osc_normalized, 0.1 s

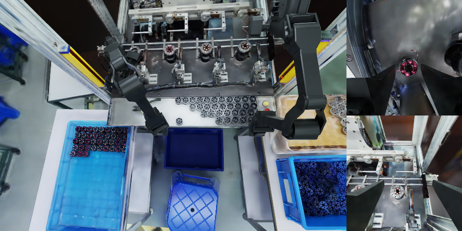R 349 -219 416, 77 2 -64, 2 -100 0, 86. L 282 386 171, 10 4 -99, 94 -32 8, 45. Camera -187 64 1022, 28 11 -95, 3 -99 -11

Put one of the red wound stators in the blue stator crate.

[0.000, 0.000, 0.000, 0.000, 0.000, 0.000, -1.00, 0.000, 0.000, 0.000, 0.000, 0.000, 0.000, 0.02]
